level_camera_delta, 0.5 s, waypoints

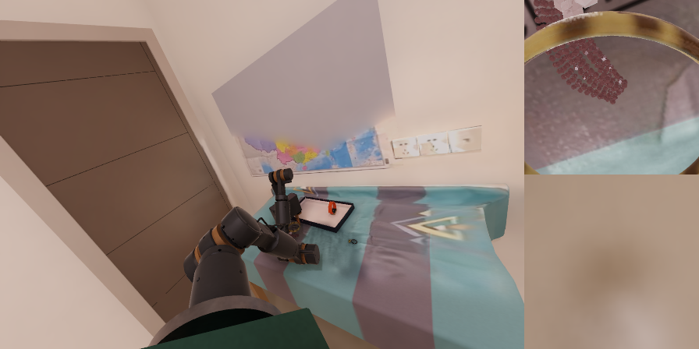R 420 862 -365, 52 84 14, 23 2 -97, 72. L -62 552 740, 0 100 0, 87 0 49, 61. Base. Head 77 37. Camera 609, -13 31 94, 92 38 0

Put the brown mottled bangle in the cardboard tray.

R500500500500500500500 L570497594501561499489 B500500500 E499500
